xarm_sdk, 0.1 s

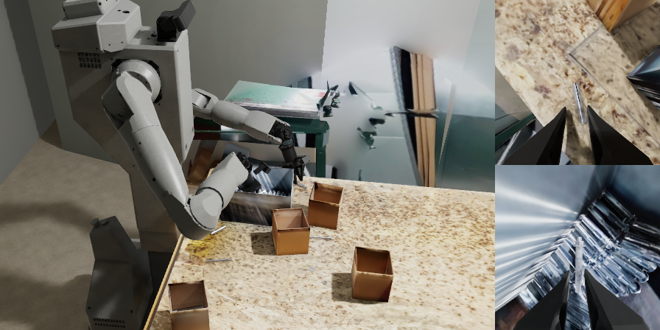R 367 32 65, 23 37 -90, 64 -75 -14, 24. L 542 202 22, 36 -34 -87, -69 -72 -1, 34. Camera 518 -1598 1321, -9 82 -56, 99 10 0
right.set_servo_cartesian([367.5, 32.0, 64.6, -171.1, -24.1, 36.8])
right.set_gripper_position(222)
left.set_servo_cartesian([542.3, 201.8, 21.7, -179.6, -29.6, -43.9])
left.set_gripper_position(320)

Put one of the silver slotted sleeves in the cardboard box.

right.set_servo_cartesian([367.5, 32.0, 64.6, -171.2, -24.1, 36.9])
right.set_gripper_position(230)
left.set_servo_cartesian([543.1, 197.3, 13.2, -179.5, -29.7, -44.0])
left.set_gripper_position(323)
